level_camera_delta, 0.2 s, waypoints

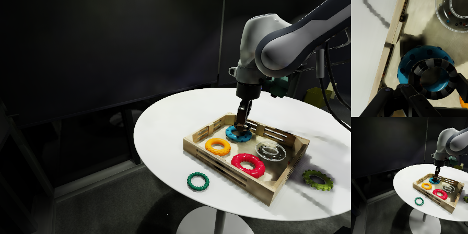R 231 335 535, -1 100 0, -50 -1 -87, 60. Camera 396, -2 48 88, 100 4 0

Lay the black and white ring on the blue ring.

R495518511500501499460
